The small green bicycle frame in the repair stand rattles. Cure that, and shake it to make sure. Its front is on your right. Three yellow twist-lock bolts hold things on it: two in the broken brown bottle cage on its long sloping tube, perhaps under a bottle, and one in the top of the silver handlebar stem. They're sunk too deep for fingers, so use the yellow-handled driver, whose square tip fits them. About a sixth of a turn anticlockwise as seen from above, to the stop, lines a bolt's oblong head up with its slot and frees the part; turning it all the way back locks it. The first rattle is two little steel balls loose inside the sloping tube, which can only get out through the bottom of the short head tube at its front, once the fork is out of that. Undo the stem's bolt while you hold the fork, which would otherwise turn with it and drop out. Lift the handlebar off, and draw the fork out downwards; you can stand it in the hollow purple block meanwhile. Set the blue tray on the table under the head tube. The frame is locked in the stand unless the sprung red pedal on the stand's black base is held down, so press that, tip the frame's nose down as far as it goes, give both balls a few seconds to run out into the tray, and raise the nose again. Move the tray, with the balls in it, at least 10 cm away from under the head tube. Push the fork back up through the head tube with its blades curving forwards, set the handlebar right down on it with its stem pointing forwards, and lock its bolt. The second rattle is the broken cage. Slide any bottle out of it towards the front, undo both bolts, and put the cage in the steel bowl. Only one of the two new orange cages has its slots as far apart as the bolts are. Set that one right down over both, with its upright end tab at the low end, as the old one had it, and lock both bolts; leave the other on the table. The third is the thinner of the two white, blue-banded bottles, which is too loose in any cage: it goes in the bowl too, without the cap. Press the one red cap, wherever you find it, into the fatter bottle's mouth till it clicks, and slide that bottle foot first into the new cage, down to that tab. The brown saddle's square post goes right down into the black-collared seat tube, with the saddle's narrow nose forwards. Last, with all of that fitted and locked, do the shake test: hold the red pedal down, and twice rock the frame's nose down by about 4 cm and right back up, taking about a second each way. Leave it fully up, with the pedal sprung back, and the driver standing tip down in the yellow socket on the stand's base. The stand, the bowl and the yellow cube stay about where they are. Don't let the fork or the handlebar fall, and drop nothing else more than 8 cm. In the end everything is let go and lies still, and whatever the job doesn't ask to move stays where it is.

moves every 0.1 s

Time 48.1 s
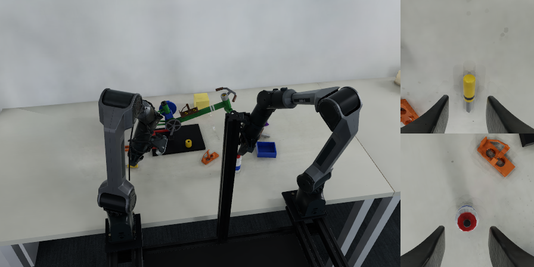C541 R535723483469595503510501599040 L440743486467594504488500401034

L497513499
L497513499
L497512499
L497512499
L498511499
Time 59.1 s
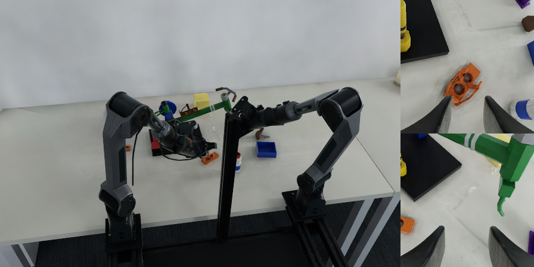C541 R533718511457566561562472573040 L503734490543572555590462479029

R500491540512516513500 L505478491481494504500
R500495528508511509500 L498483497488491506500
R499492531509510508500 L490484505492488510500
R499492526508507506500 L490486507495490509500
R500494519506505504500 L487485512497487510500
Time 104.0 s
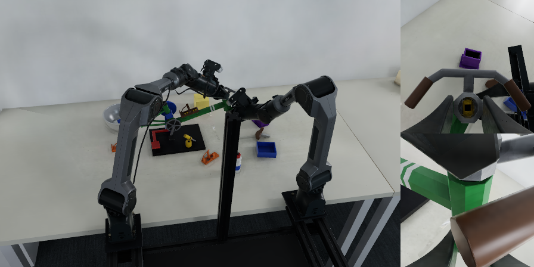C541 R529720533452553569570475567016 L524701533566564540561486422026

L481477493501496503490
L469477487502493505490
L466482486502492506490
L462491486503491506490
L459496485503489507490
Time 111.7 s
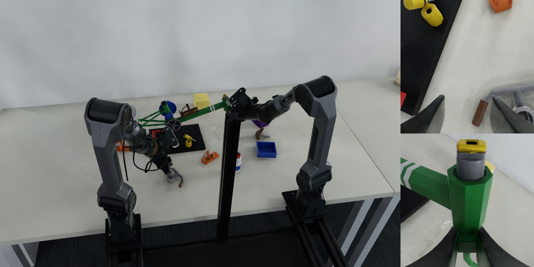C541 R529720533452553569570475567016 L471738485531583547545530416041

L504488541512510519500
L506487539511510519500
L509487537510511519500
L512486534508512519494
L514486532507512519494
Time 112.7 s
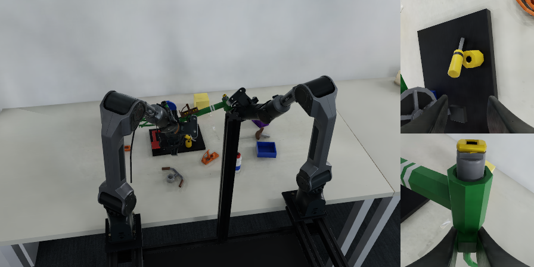C541 R529720533452553569570475567016 L481731506513583555501555417036

L508493507501504507495
L508494506500504506495
L509493506500504506500
L509493506501504505500
L509493505501503505500
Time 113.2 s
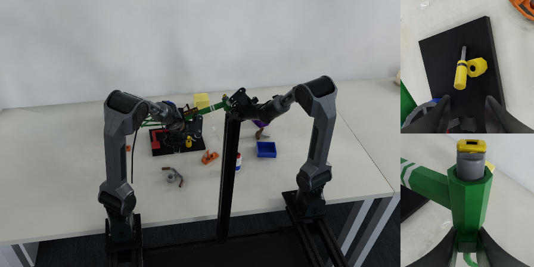C541 R529720533452553569570475567016 L484731507510583554492555417032

L508494505501503505500
L508493505501503505500
L505494504500502504500
L503495503
L501496503
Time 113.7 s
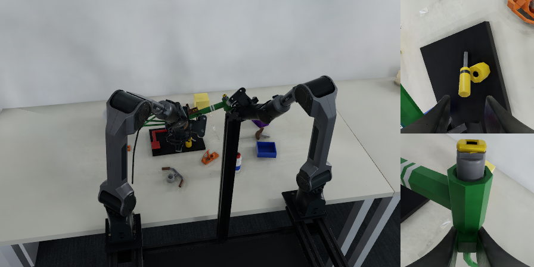C541 R529720533452553569570475567016 L486730508509584553486554417032

L501496503
L501496503
L501495503
L501496502
L501498501
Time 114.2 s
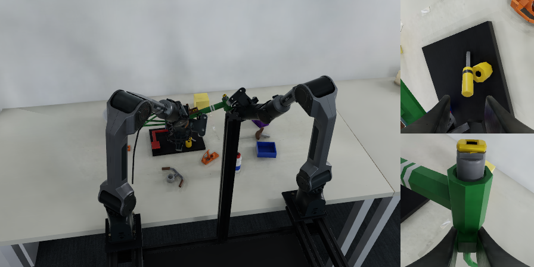C541 R529720533452553569570475567016 L487729509508584554486554417032

hold
hold
hold
L500507505
L500514511499499501500
L501517513
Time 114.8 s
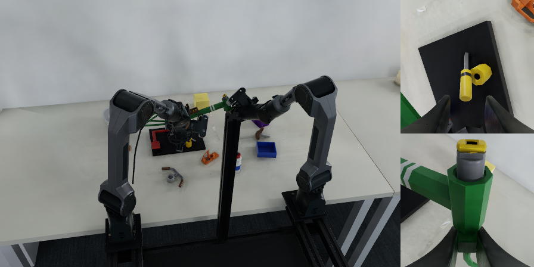C541 R529720533452553569570475567016 L487732510506585552485553416032

L502514512
L501512511
L501510511
L501506508
L501502506
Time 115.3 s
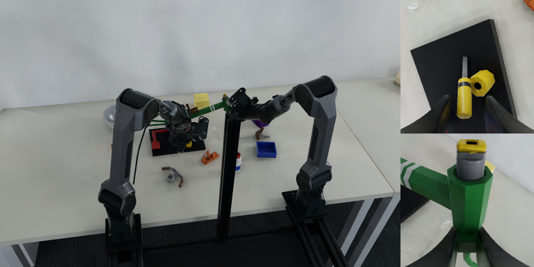C541 R529720533452553569570475567016 L487737513506585552485552416032

L501500504
L501499503
L501499503501500499468
L501499503501501499468
L500499502500501499484
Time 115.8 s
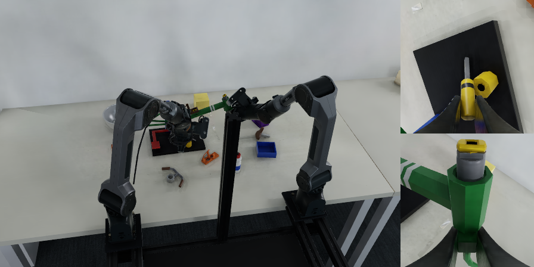C541 R529720533452553569570475567016 L487737514506585553486553416013

L500500501500500500487
L500500500500500500487
L500500500500500500488
L497489498
L493479495500501501490
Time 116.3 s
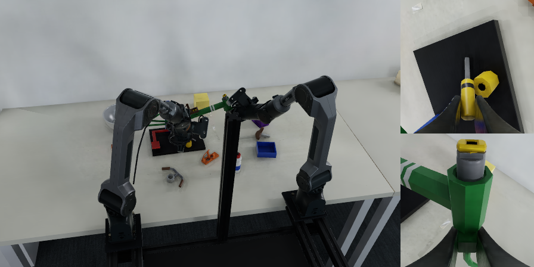C541 R529720533452553569570475567016 L487736514507585553485553416013

L494470496501506507490
L495466498502511512490
L498470500502514516490
L500474500501515518490
L501479499500515519490
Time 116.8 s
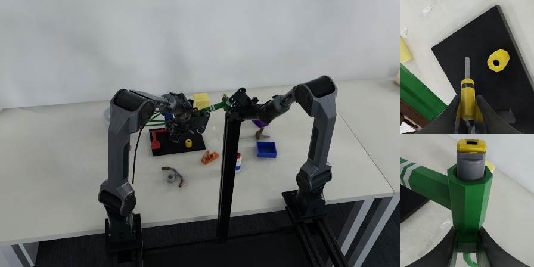C541 R529720533452553569570475567016 L486725515501584554463550422013

L501481498499514519490
L501485498498514519490
L501488497497514519490
L501494497495514519490
L501498496493514520490
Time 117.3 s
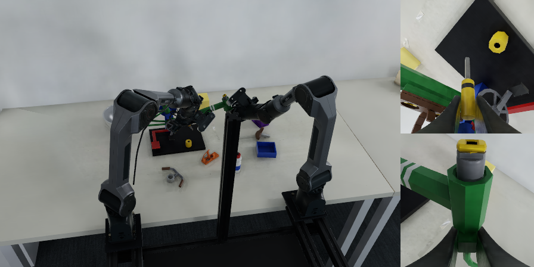C541 R529720533452553569570475567016 L488719515492584553437537431013

L501502495492514520490
L501503493491514520490
L500506492490513520490
L501508492490513519490
L500510493492510515490
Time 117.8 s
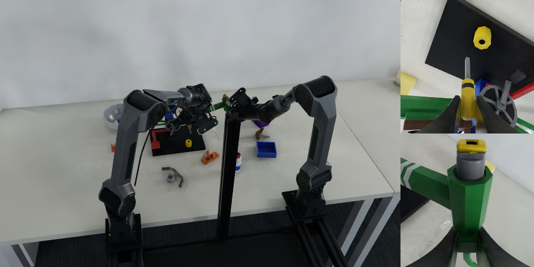C541 R529720533452553569570475567016 L489721515480586547419513443013

L499510494494506510490
L499510495495504507490
L499509495496503506490
L499508495496503506490
L499507495497503506490
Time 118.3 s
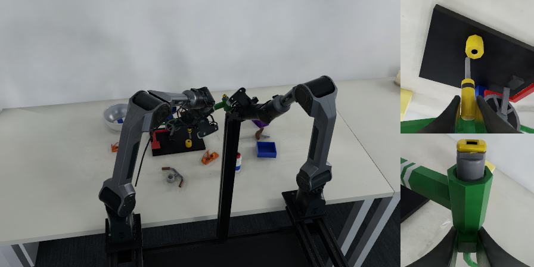C541 R529720533452553569570475567016 L490725514476587544416504447013

L498504496498502505490
L498502497498501504490
L497500497499501503490
L497499497499501503490
L497499497499501503490
L497499497499501503490
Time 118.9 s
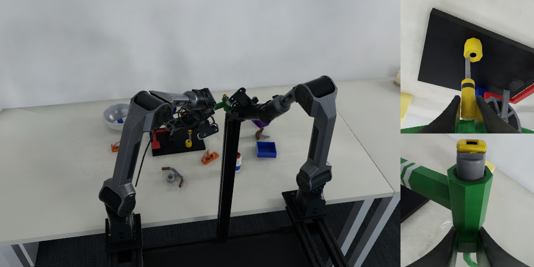C541 R529720533452553569570475567016 L490726513475587543415502448013

L497499497
L498500498
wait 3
L498501500
L497502501
L496503501499499500490
L496503502
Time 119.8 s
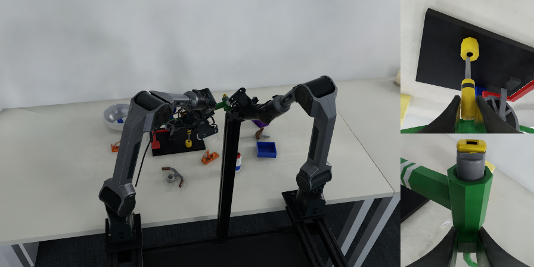C541 R529720533452553569570475567016 L489726513474586543414500448013

L497505501
L498507501499499501490
L498509501
L498511502498499501490
L498511502
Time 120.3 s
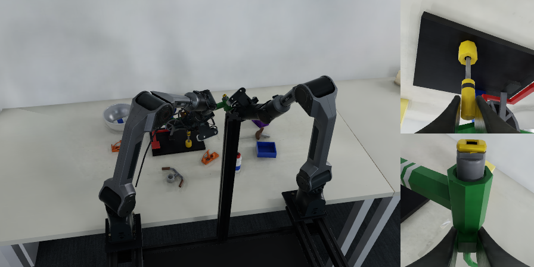C541 R529720533452553569570475567016 L489728513473587542414498449013

L499511503498499501490
L500511503
L499512503
L499510503498498500490
L499511503
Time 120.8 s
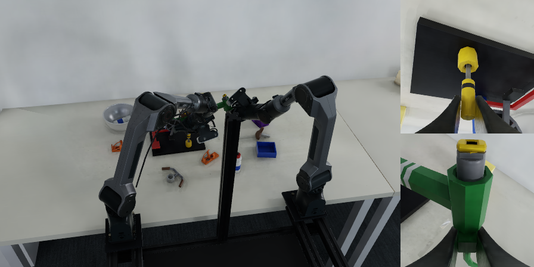C541 R529720533452553569570475567016 L489732513471587540414495449012

L499508502
L499505502
L499503502
L499503502
L499503502
L499503501
L500502501
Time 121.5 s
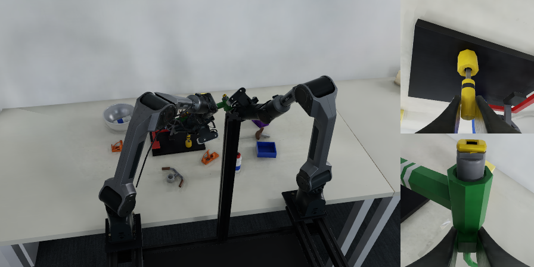C541 R529720533452553569570475567016 L489733514471587539415495448012

hold
hold
hold
hold
R501504500501503500509 L500500501500500501518
R501508500502507500500 L500500501500500501518
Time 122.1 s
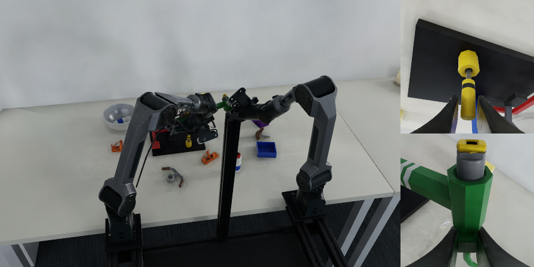C541 R529720533452553570570475567016 L489733514471587539415495448016

R503511500503509500500 L503493496500500501513
R505514501503511500500 L506484491
R505517501502511500500 L508477489
R505518500502511500500 L511472488
R507521499501512499500 L509479491
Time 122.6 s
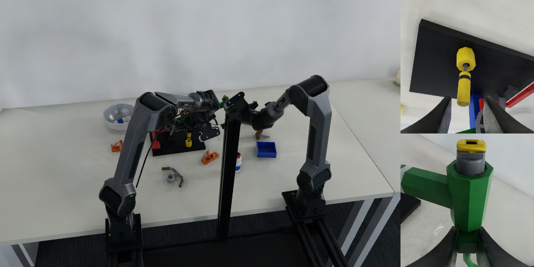C541 R529721534461546580580474554016 L490728512469587538416494446029

R508524498500512498500 L505487494
R509526498499512498500 L503493496
R508525497500511498500 L503494497
R507520497501511499500 L503494497
R507518497502511499500 L503494497
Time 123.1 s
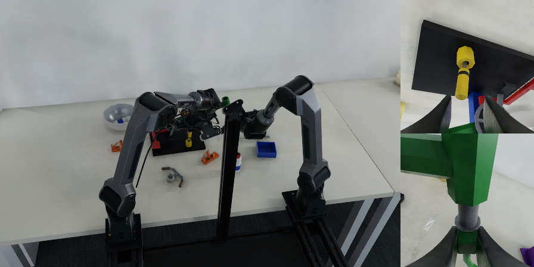C541 R531729534475544586588473539016 L491727511469587538416494446029

R506514497501508499500 L503495498
R505512498501507499500 L502497499
R505513498500507499500
R505513498500507499500
R505512499501507499500
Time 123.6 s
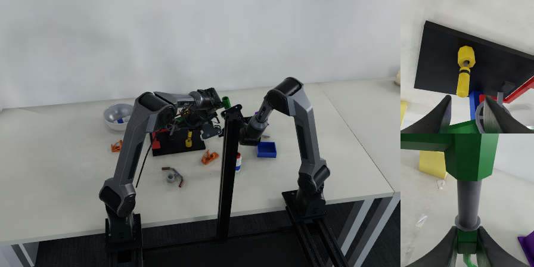C541 R532732534484541590591472529016 L491726511470587539415494447029

R504512499501508499500
R504512498501507499500
R504509498500505499500
R503507498
R501505498
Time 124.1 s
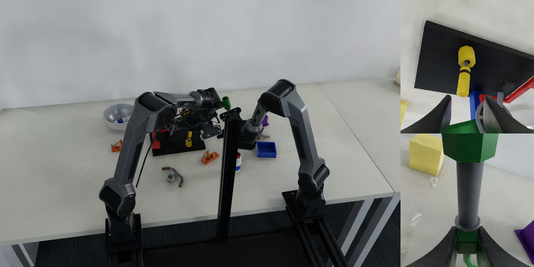C541 R533734534490539591593471523016 L491726511470587539415494447029

R501505498
R501504498
R501504498
R501504498
R501503498
R501502499
hold
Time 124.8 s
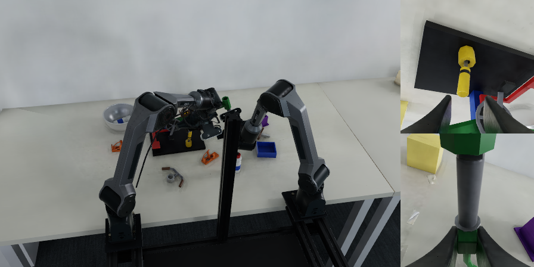C541 R533735534491540591593471522016 L491726511470587539415494447029

hold
hold
R512501502500500500490
R524500505
R524492517501497506490
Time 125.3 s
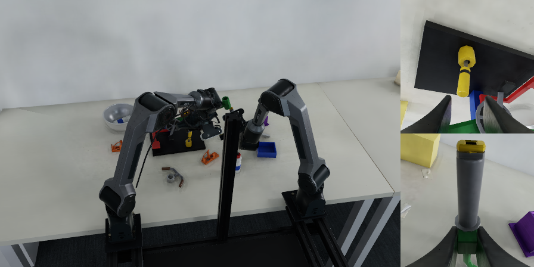C541 R538736535492541591593471522016 L491726511470587539415494447029

R518481528503493512490
R507481523503493512490
R506479524502490513490
R509476528502487515490
R519475528500485515490
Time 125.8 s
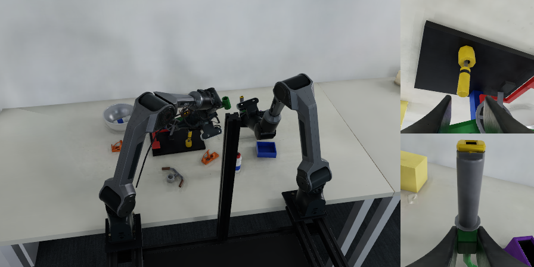C541 R545730547476535590594487531016 L491726511470587539415494447029

R525475523499485513490
R527478517498486509490
R518485510498490505490
R517490504498493502490
R518494500497495500490
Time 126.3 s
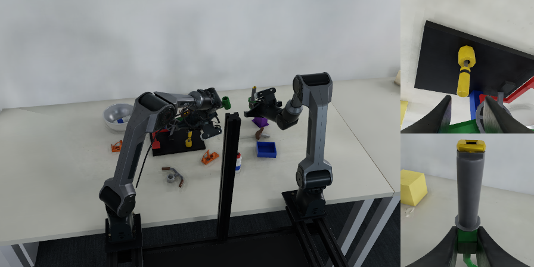C541 R554724552460534585590498543016 L491726511470587539415494447029

R520495500497496500490
R518495501498497500490
R514494501499497499490
R512494501
R511494501499498499490
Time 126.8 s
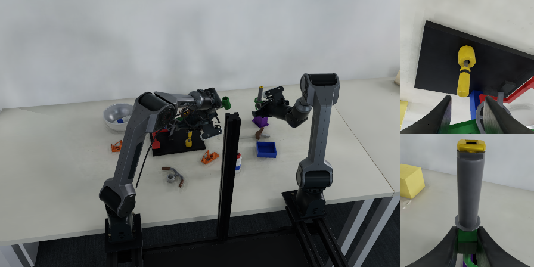C541 R561724552456538582588500547016 L491726511470587539415494447029

R511495501
R510495501499499499490
R510494501499499499490
R508494502
R506494502
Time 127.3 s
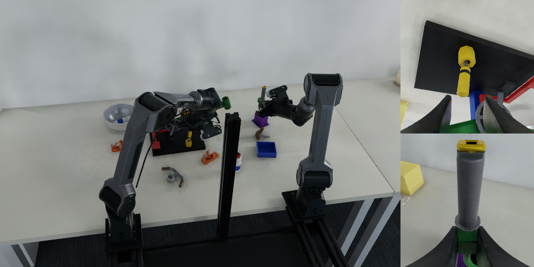C541 R563724551455539580587501549016 L491726511470587539415494447029

R504495502
R503495502
R503495502
R503495502
R503496502
R502497501
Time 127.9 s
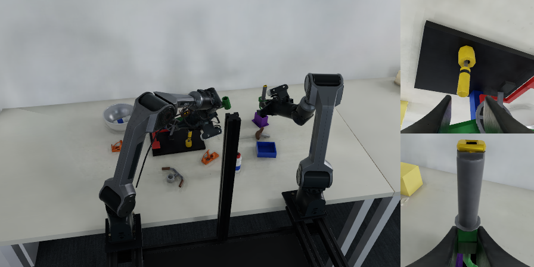C541 R564723552455539580587500549016 L491726511470587539415494447029

hold
hold
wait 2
R500504501502499501490
R500507501503499501490
R499513501503499501490
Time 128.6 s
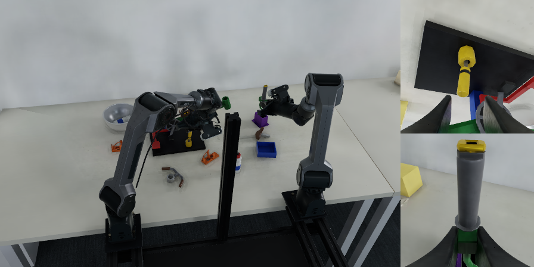C541 R564723552454538581587500549016 L491726511470587539415494447029

R499517500
R500520500
R500521499
R500521498
R500519498
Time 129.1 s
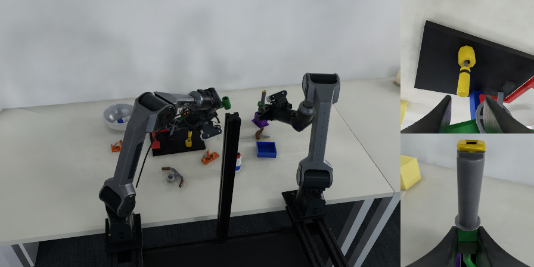C541 R564730553454537581587499550016 L491726511470587539415494447029

R500516498
R500511498
R499510498
R500511498
R500512498
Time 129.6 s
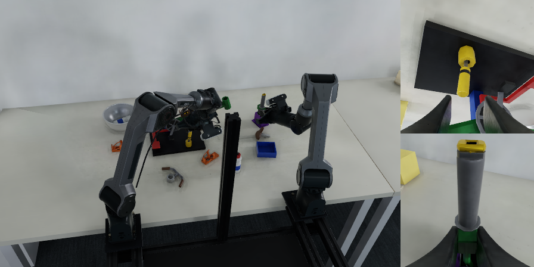C541 R564734553454537581587500550016 L491726511470587539415494447029

R499513498
R499510498
R500506498
R499504498
R499503498
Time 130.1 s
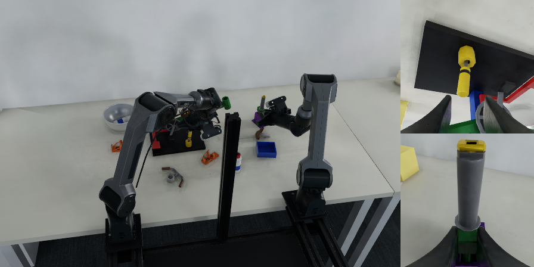C541 R564736552454537581587500550016 L491726511470587539415494447029

R499504498
R499504498
R499503498
R499503498
R499502499
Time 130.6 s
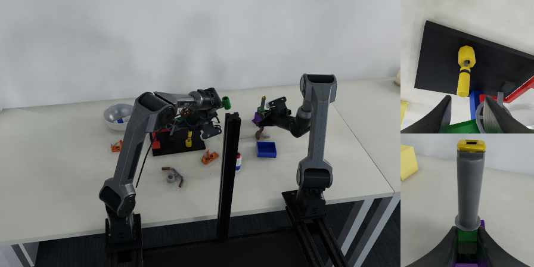C541 R565737552454537581587500549016 L491726511470587539415494447029

hold
hold
hold
R500500500500500501525 L493489493502505497500
R500500500500500500525 L485478487505509494500
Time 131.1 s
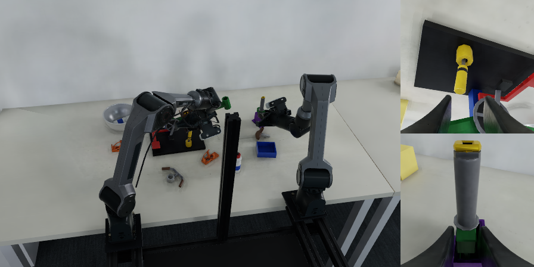C541 R565737552454536581587500549030 L490723509472587540414496449029

R500500500500500500517 L484477486505510493500
R504498492 L486477496508512491500
R508495485 L485477504511513490500
R510492483 L487480514512512490496
R510490485 L491484519512511492500
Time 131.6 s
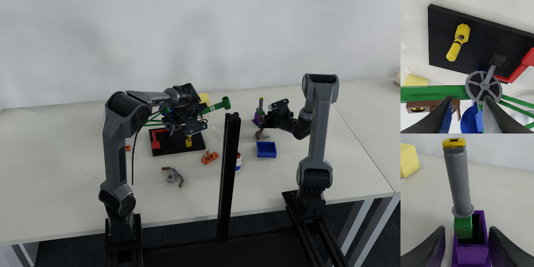C541 R567736548455537581588501548039 L484712508491584554408514463027

R508491487 L494488520510509494500
R505492490 L496493515508507496500
R503494495 L495497513506506496500
R501496498 L494500511506506497500
R501496499 L494501510505506498500
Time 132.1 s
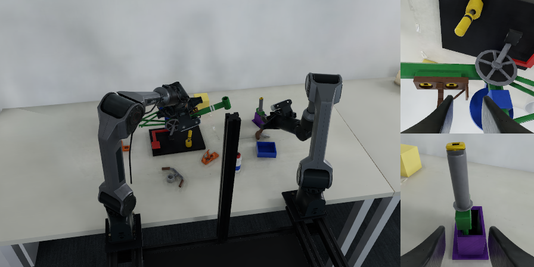C541 R568735545455537581588501548039 L482709514501578562407523472026

R501497499 L495501509505505498500
R501497499 L496501509505505498500
R501498499 L496501509505505498500
L496501508504505498500
L497501505503504499500
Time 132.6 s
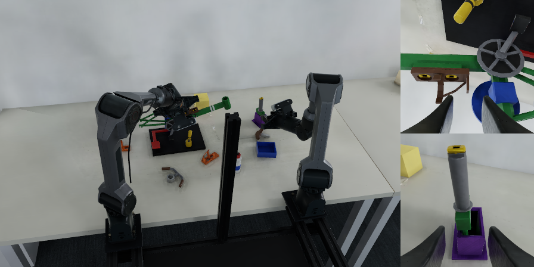C541 R568734545454536581587500549039 L481708518506574566406527479026

L499502502502503499500
L500502500
L500503500
L499503500
L499503500
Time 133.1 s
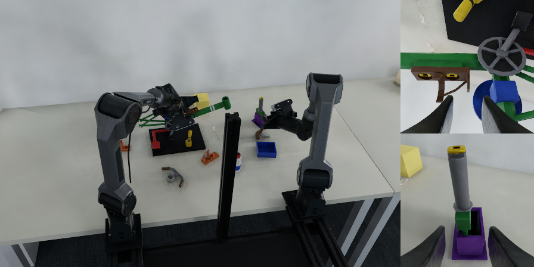C541 R568734545454536581587500549039 L481709518508574567406527481026

L499502500
hold
hold
hold
hold
L500505506500499500500
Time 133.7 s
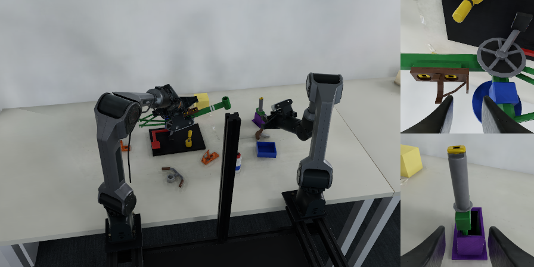C541 R568734545454536581587500549039 L480709518509573567406528482026

L500509511
L501512514500498500500
L502511515
L502508513
L502507512
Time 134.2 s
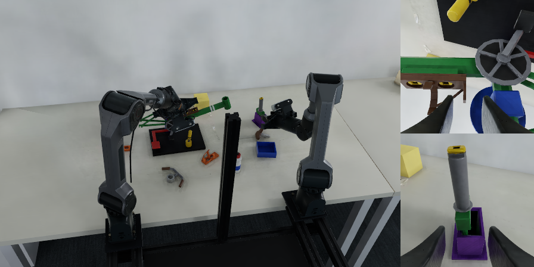C541 R568734545454536581587500549039 L480713522507574567406527480026

L502505509
L503505509
L503505509
L502505510
L502505509
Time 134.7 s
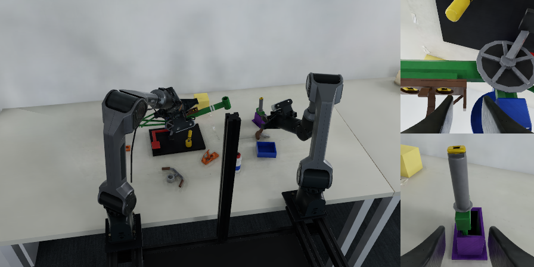C541 R568734545454536581587500549039 L480716524507574567406527480026

L502503507
L502501505
L502500504
L502500504
L501500503
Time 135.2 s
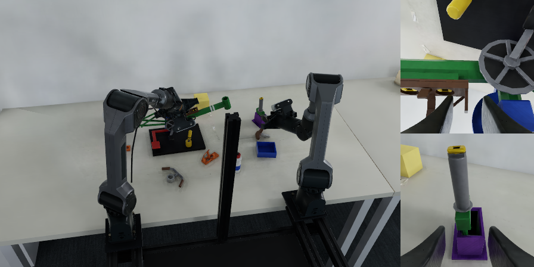C541 R568734545454536581587500549039 L481716525507574567406528480026

L501500502
hold
hold
hold
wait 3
L500500500500500500474
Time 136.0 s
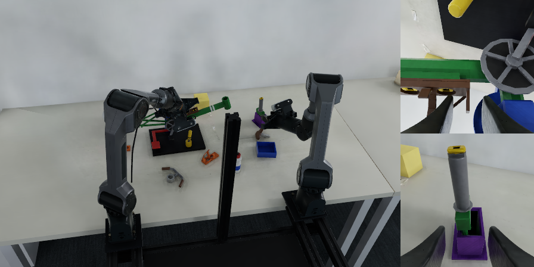C541 R568734545454536581587500549039 L481716525507573568406528480018

L500500500500500500474
L500500500500500500489
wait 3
L497495499
L495490499
L494482498500498499498
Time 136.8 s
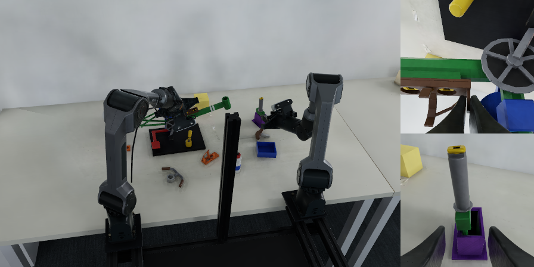C541 R568734545454536581587500549039 L481715525508574567406528480003

L493474497501497498498
L492465495502492492498
L492460494503488487498
L491461494502485484498
L490465495502483482498
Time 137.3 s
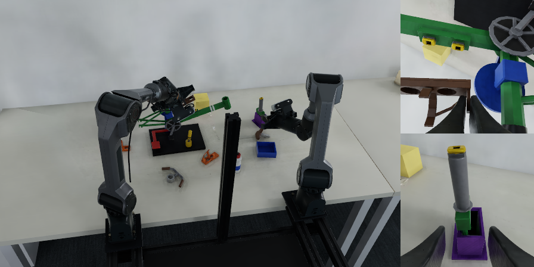C541 R568734545454536581587500549039 L478703524508571570414540469003

L489471496500482481498
L489475497500481481498
L488479498499481482498
L488482500498481482498
L487486502497481482498
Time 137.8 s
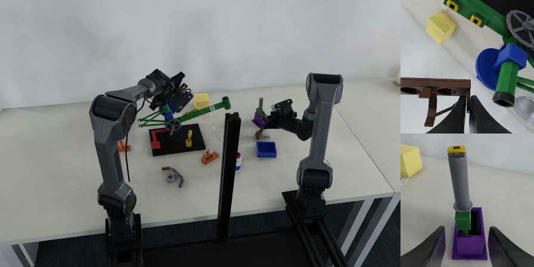C541 R568734545454536581587500549039 L473695524506571570436557448003

L487489503497481482498
L486492504497481483498
L486495505496481483498
L485500506495480483498
L485504507495480484498
